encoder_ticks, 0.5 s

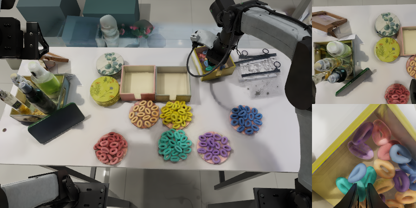R joints 21 135 111 -57 -5 -42, 455 -116 36, 12 14 -98, 90 -44 4, 11. L joints 13 76 98 -84 7 12, 273 352 325, 49 -1 -87, -1 -100 0, 98. Camera -23 52 679, 43 4 -90, 3 -100 -2
2291,3585,3315,1398,1992,1568,11,2196,2915,3166,1096,2125,2182,98

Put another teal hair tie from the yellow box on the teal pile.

2291,3577,3316,1398,1995,1568,0,2196,2915,3166,1096,2125,2182,98
